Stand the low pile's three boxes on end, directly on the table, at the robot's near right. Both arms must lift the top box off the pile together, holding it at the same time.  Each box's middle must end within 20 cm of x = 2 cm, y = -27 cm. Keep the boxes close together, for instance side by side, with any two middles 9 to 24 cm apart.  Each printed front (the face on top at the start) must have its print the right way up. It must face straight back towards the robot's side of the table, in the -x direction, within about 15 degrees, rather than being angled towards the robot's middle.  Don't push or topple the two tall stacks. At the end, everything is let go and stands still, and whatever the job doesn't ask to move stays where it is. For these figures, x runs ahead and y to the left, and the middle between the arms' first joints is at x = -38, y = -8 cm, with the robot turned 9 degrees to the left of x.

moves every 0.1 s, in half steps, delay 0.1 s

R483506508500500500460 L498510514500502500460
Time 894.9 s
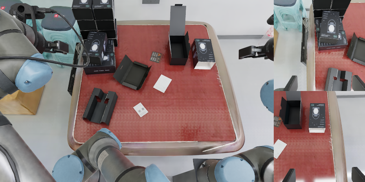C562 R600634358500588547600499500088 L423630359502587549600498500087

R467510514500498500460 L493520531502506500460
R433522530500490500460 L489536549504520502460
R412528540502482500460 L488542558506532503460
R387536551504468498460 L489544562509544505460
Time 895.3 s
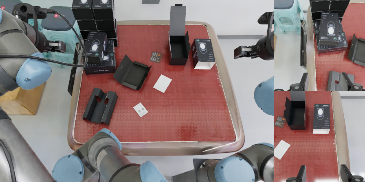C562 R593636361499588547600500504053 L422634365505586550600499492049

R379538554504458498460 L488540560511546507460
R375540554504450498461 L488540558511548507471
R375540554504450498476 L488540558511548507485
R375540552506450497492 L488542558511548505500
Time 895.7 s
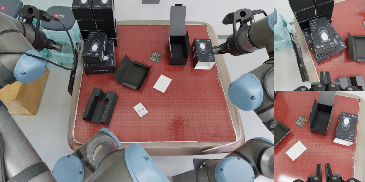C562 R571643371487587548595498530005 L420642376517583553593504463001

R375542552504450498500 L488540558511548505500
R375540552504450498500 L488540558511548505500
R375540554504450498500 L486538558511550507500
R375536554506450497500 L488538558511550507500
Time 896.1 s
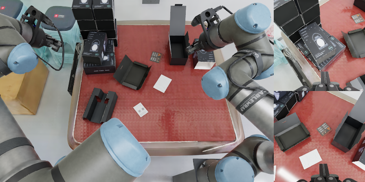C562 R545651382472586543578495562000 L418651387532580550574511434000

R377538552506450497500 L490538557511550507500
R375536552506450497500 L490540555511548505500
R375538552504450500500 L490540555511548505500
R375538554504450500500 L490540555511548505500
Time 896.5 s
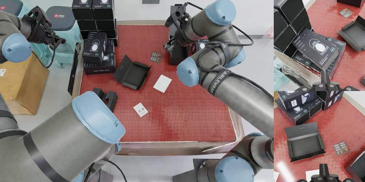C562 R522658392460585535554491583000 L415658398544579544550519415000

R375538552504450498500 L492540557511550507500
R375538552506450497500 L494542557511550507500
R375538552506450497500 L494542557511550507500
R377542554506450497500 L494544555511548505500
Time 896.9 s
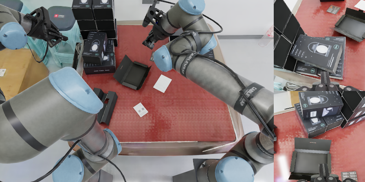C562 R502664401453585525529488595000 L414664407552578535524526406000

R377542554504450498500 L494544555511548505500
R382548557504450498500 L498546553511548505500
R384552561504452498500 L500546552511550507500
R389560569504466500500 L502550556509550507500
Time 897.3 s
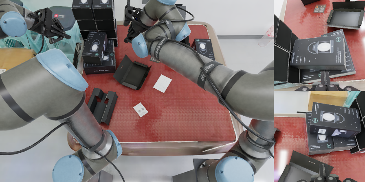C562 R477673413448585510493485599000 L413673418559578521489534407000

R393566572502478500500 L503554562509550507500
R414572574500492500500 L512568571506534503500
R429572572 L518578576504520502500
R456560557 L521568562502506500500
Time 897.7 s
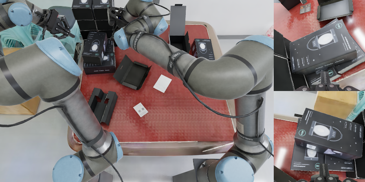C562 R462683424447585506484484597000 L414683429560579511467537413000

R471544543 L519548544
R488524521 L510522519
R495510511 L505510510
hold
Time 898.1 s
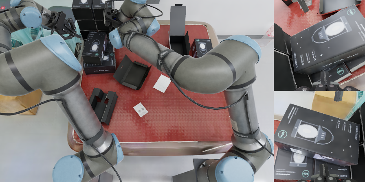C562 R456690431447585506484484597000 L417691436560579510466538414000

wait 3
R496518500 L508516499
R490532497 L514530496
R485552496 L520548496
R483560494 L518556496
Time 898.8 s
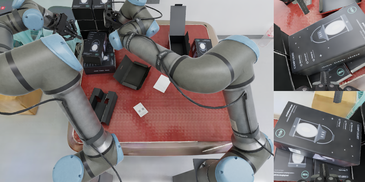C562 R456694432447585506485484597000 L418694436560579511466538414000

R486568498 L516564498
R488568499 L512566499
R486556500 L514554498
R482544500 L518542496
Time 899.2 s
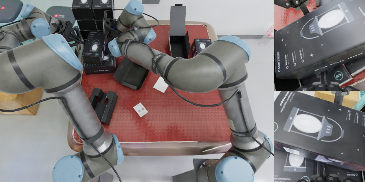C562 R453705431447585506485484597000 L421705436560579511466538414000

R482522500 L518524496
R484508500 L516512498
R490498499 L508504499
R492500499 L506502499
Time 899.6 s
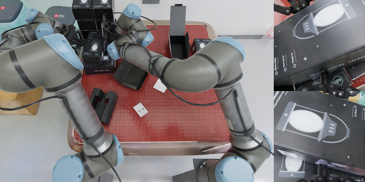C562 R451709432447585506485484598000 L423710435560579511466538414000

R494500497 L506502497
R494500497 L506502497
R493500495 L506502497
R494500497 L506500497
R494500497 L506500497
R493500495 L506502497
R496488486 L509488487
R497474476 L512476479
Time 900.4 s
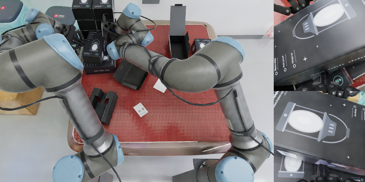C562 R451709432448585506485484598000 L423709435560579511466538414000

R520450464 L533454466508502499500
R540434457 L552440464516502498500
R563424455 L576430461530502497500
R572424456 L587428464538502494500
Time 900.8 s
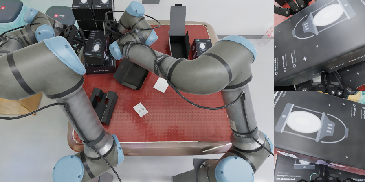C562 R457701426448585506485484598000 L429702430561578516466543417000

R578422457500502502500 L593428464542504493500
R578422455 L593426466542504493500
R578422455 L591428464542504495500
R577422453502502502500 L590428462542502493500
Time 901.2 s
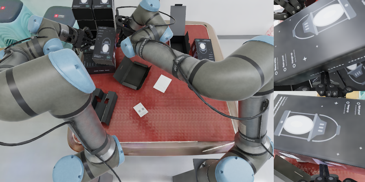C562 R472688419448585506486484598000 L444689424563570534466564431000

R577422453 L590428460542504493500
R577422453 L592426460542504493500
R579424453500502500500 L590426460542504493500
R579426451 L590426460540502494500
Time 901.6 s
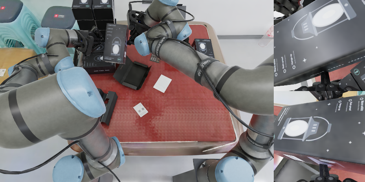C562 R489673410448585508488484598000 L462674416566554552468583454000

R573430454 L586432460538504494500
R570434456 L580436461534504494500
R553448466 L563452469522502496500
R537462474 L550462474512502497500
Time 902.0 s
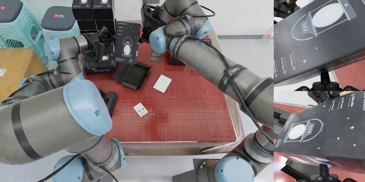C562 R501663403448585508488484598000 L474664410569541560470591472000

R517482488 L527482487
R503490494 L513490493
R496498496 L506498495
R496498496 L506498495
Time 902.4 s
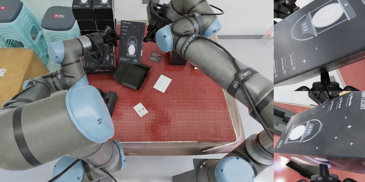C562 R505660401448585508488484598000 L478661408569539561471592475000

R496498496 L506498497
R496496498 L504496498
R496496498 L504496498
R496496498 L504496498
R494496497 L504496498
R494496497 L504496498
R494496499 L504496498
R496496498 L504496498
R507498491 L517500490
R518502484 L528502483
R541508471504500502500 L551510470
R555512466508500501500 L564512463
R575516453516500500500 L585516450
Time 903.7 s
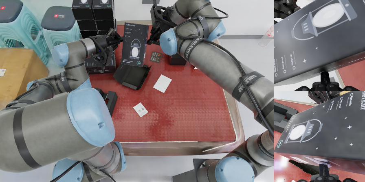C562 R511662397448585509489483598000 L484662405569539561471592475000

R587516448522500498500 L596518443
R596518443524498497500 L606520438500500500500
R596518443524498497500 L606522438
R596522443524498497500 L606524438
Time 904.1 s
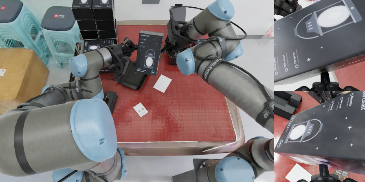C562 R530666387450584521488470594000 L503666394568539562471592475000

R596522443524498497500 L606526436
R599524445524498497500 L608526436
R599524445524498497500 L608528436500500500500
R597528445524498497500 L606532438
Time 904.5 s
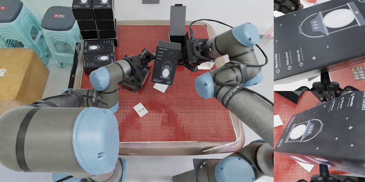C562 R546671378452582531486458590000 L519670385568539562471592475000

R597530447524498499500 L606534440
R595532449524498499500 L606536440
R595534449524498499500 L606536442
R593538450524498497500 L605540444500500498500
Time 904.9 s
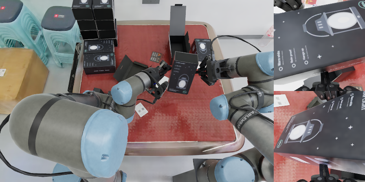C562 R565677368453577543485445582000 L538677375568539563471592474000

R593540452524498497500 L605542446
R593544454524498497500 L603546448
R594548456524498499500 L603548448
R592552458522498500500 L603552450
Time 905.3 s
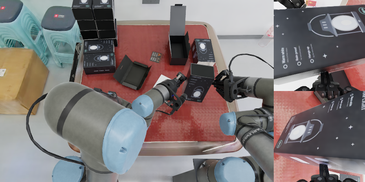C562 R586686359455570556483432571000 L559686365567539563471592474000

R592554458520498498500 L603554452
R588552460512498499500 L598552457
R584550463506498499500 L594550457
R561548473 L573548468
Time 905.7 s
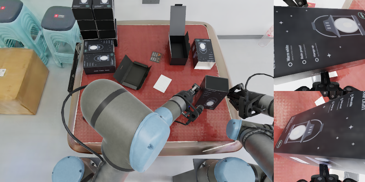C562 R603696351456565561482426565000 L576696357567539563471592474000

R544548481 L556548476
R517540490 L529538487
R505532493 L517528490
R496520498 L505518493
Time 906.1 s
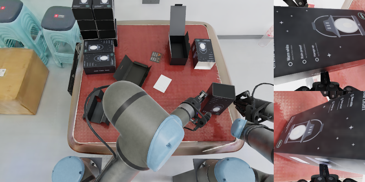C562 R610704349456565562482426565000 L582704355567539563471592474000

R496516498 L507516493
R494508499 L505508493
R494504497 L506502495
R494500497 L506498495
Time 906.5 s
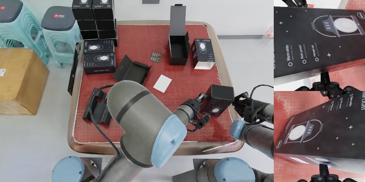C562 R610706349456565562482426565000 L583706355567539563471592474000

R494500499 L506498495
R494500499 L506498495
R494500499 L506496495
R494498499 L506496495
R494498499 L506496495
R502498498 L496496496
R512498497 L488496497
R520452496 L443468508500500500500
R524410495 L402438523498498500500
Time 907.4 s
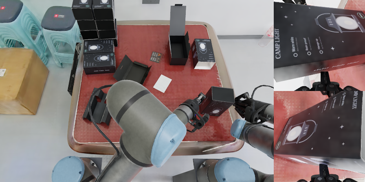C562 R611705349455565561482426565000 L581706354568539562471592474000

R510370501496502500500 L380416529485496496500
R498368502492502501500 L386418529473496493500
R456392523484506502500 L389432530463494490500
R424420539480508502500 L389446534461492490500
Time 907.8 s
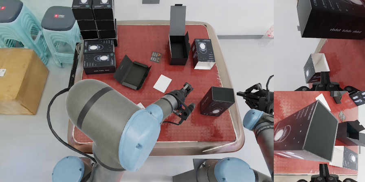C562 R612684349455567559483429568000 L561693359568544559474589463000

R391468554476510505500 L387466537461492490500
R388492557478508502500 L388476539461492490500
R382512561478508502500 L386490541461494490500
R382512561476508503500 L386496543461494490500
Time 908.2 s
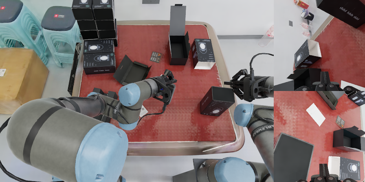C562 R594678358457574551489439578000 L540687366568554549482578440000

R382512561476510505500 L384504543461494490500
R382512559476510503500 L384506543461492490500
R382512561476510503500 L386506543461492490500
R382512561476510503500 L386504543461494490500
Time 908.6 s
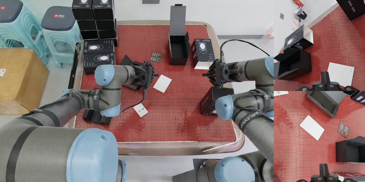C562 R572680370458580542495452587000 L519688374570561537489560421000

R382512561476510505500 L386504543461494490500
R382512559476510503500 L386504545461494490500
R382514559476508503500 L386506543461494490500
R382514559476508503500 L386508543461494490500
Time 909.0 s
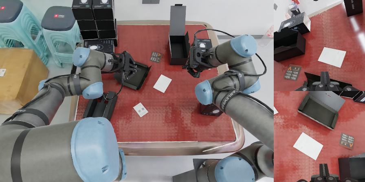C562 R550682381459585532502466594000 L498689381573564523496538407000

R382514559476510503500 L386508543461492490500
R380512559476510503500 L386508543459492490500
R380512559476510503500 L386508543459494490500
R380512559476508505500 L386508543459494490500
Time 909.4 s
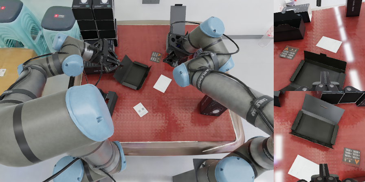C562 R528685392459589521508481598000 L477691389576564509502512401000

R382514557474508505500 L386508543461494490500
R382514557474508505500 L386508543461494490500
R382514557476510503500 L386510543461494490500
R380512559476510503500 L386510543459494490500
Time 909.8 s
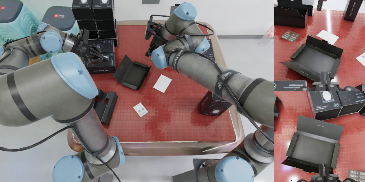C562 R506687404457590509514497599000 L456692397580559496505486401000

R382518559480508502500 L380510543461494490500
R384524561482506502500 L376510546463494490500
R394546562490504501500 L375526552475496495500
R402564563 L378542558484498498500
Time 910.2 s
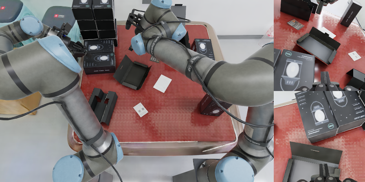C562 R485691415456590500519509598000 L434694406584552485507462408000

R427580554 L398564558494500499500
R445582548 L418574555
R469566534 L448566542
R479550524 L465550530
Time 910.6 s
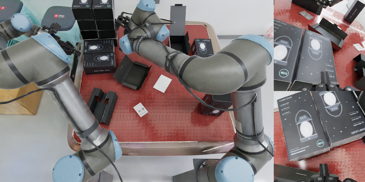C562 R472706426456590499519510598000 L415707418585550483507458410000

R489524509 L485524514
R494510505 L492510505
hold
hold
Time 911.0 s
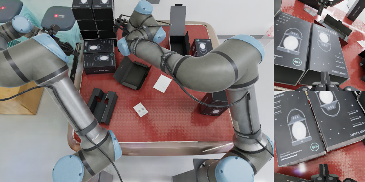C562 R470709427456590499519510598000 L414710419585550483507457410000

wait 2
R494514499 L502514500
R490528497 L508528501
R488548497 L512546501
R490560497 L516554502
R490566497 L514560500
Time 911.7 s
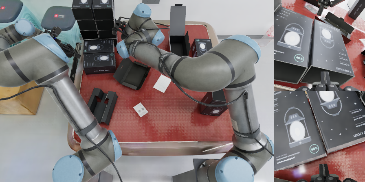C562 R468716427456590499519510598000 L415716419585551483507458410000

R492566497 L514562502
R487552495 L516550500
R483540496 L520540502
R483520496 L518520502
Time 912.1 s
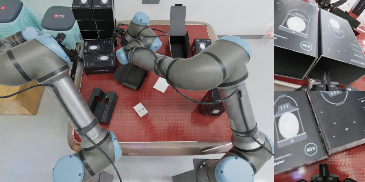C562 R467725427456590499519510598000 L417725419585551483507458410000

R486508500 L516512502
R492500499 L510502501
R492500497 L510502501
R491500495 L508500501
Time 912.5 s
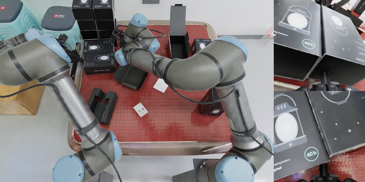C562 R466726427456590500520510597000 L418727420585551484508458410000

R492500497 L508500501
R492500497 L508500501
R491500495 L508500499
R493500495 L510500501
R493498495 L510500501
R491486489 L506486495512500501500
R488472481 L503472488526500501500
R483458476 L500460484539500504500
R483454474 L498458484543500503500
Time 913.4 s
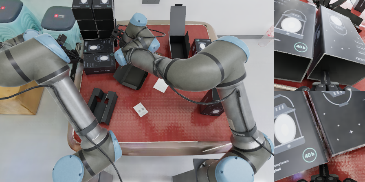C562 R465724426457590499520510597000 L418724418584553489508468406000

R483458474498498502500 L498460484545500503500
R483460472 L498464484547500503500
R485466473 L498468486547500503500
R485466475 L498470486545500503500
